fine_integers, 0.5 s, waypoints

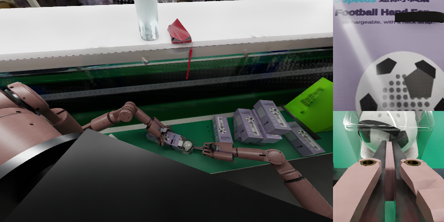R 312 -67 47, 2 82 -58, 100 -2 0, 0. L 316 80 33, -1 -70 -71, -100 2 0, 78. Base. Head 20 53. Camera 57 22 681, 57 21 -79, 33 -94 -1
31213,-6687,4664,-16690,-16298,-8651,0,31609,8033,3254,17452,-17753,7212,7793,0,0,0,3407,9176

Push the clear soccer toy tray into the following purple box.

31281,-6145,4610,-16706,-16302,-8644,0,31626,8061,3237,17450,-17758,7212,7453,0,-1,-3,3395,9176
